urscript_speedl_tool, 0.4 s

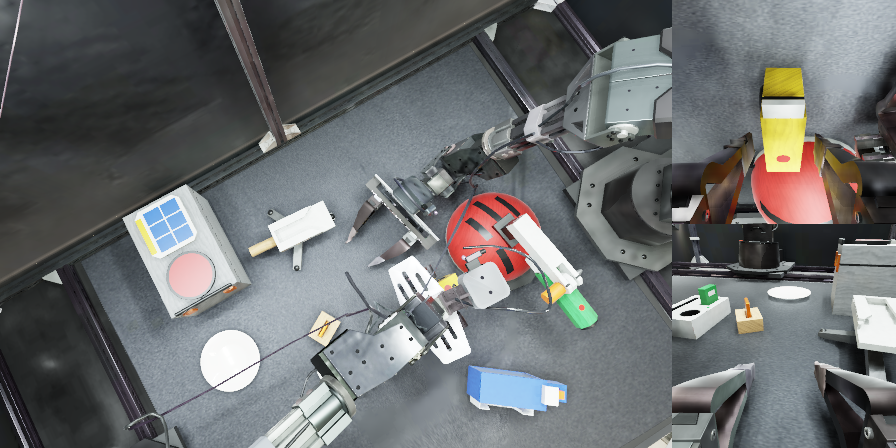R 40 728 79, -73 16 -66, -67 0 74, 49. L 161 694 7, 38 90 22, -49 0 87, 46. Camera 753, 0 99 17, 100 0 0

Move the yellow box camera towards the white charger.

speedl(in_tool([0.000, 0.000, 0.000, 0.00, 0.00, 0.00]), a=5) # right
rq_move(16) # right
speedl(in_tool([-0.001, 0.000, -0.001, 0.00, -0.02, 0.00]), a=5) # left
rq_move(245) # left
